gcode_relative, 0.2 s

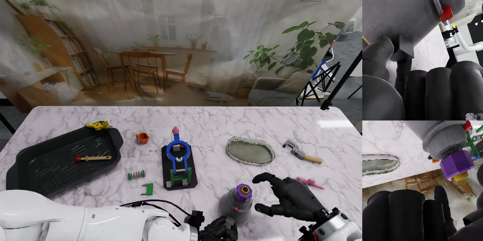R 315 -233 165, 13 83 -54, -99 13 -4, 52, tips -31 -116 189, -15 -188 202, -24 -135 99, -2 -129 88, 10 -129 84. L 278 -166 29, 74 -45 -49, -51 -86 0, 15, tips -9 143 195, 2 160 183, -23 135 90, -9 132 79, 7 126 76. Camera 96 -11 705, 68 0 -73, 0 -100 1

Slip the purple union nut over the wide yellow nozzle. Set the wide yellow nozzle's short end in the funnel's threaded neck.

T1 G91 G1 X0.8 Y2.0 Z1.7 A-2.9 B-3.0 C6.7 S55.2
T2 G91 G1 X0.0 Y0.8 Z-0.2 A0.0 B0.0 C0.0 S0.7
